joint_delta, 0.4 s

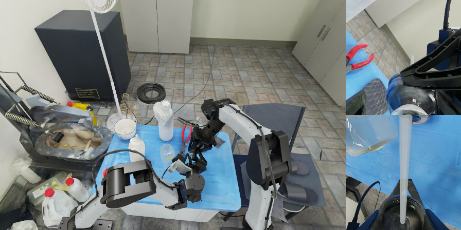R joints 21 111 96 -78 -32 16, 298 -99 137, -24 48 -84, 0 -87 -49, 39. L joints -73 130 65 64 -73 -59, 289 -94 121, 100 0 0, 0 -53 85, 63. Camera -126 -17 791, 69 2 -72, 5 -100 2

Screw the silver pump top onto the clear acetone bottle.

R500502500501501499461 L505504513495520495499
